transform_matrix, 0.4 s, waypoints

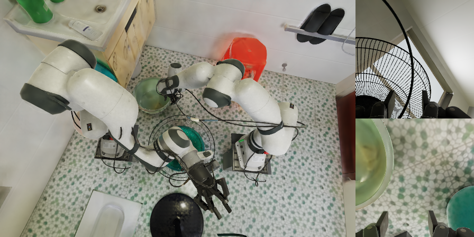R 318 126 313, -21 13 -97, -53 -85 0, 58. L -351 -148 848, -80 -58 15, 56 -63 54, 40. Camera -294 21 1514, 37 2 -93, 9 -100 2
right matrix: 0.820 -0.531 -0.213 0.318 -0.515 -0.847 0.128 0.126 -0.249 0.005 -0.969 0.313; gripper: 0.058
left matrix: 0.219 0.555 -0.803 -0.351 -0.520 -0.630 -0.577 -0.148 -0.826 0.543 0.151 0.848; gripper: 0.040

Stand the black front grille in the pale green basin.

right matrix: 0.696 -0.629 -0.347 0.251 -0.702 -0.698 -0.142 0.143 -0.153 0.342 -0.927 0.390
